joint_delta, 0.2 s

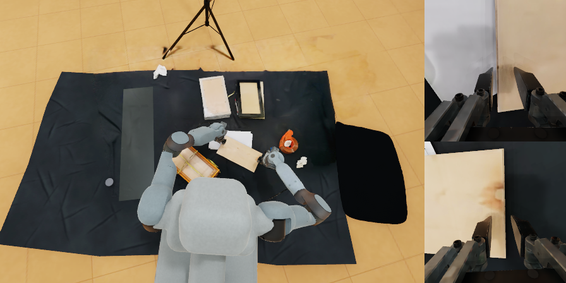R joints -51 38 -14 82 111 -35 40, 368 -347 39, 13 10 -99, -39 -91 -14, 26. L joints 1 -89 86 -41 -121 42 -17, 499 -53 39, 1 -16 -99, -41 -90 15, 26. Camera 50 15 1450, 31 0 -95, 6 -100 2

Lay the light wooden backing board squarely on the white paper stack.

R536488436487517525479499 L508492505520509501513499
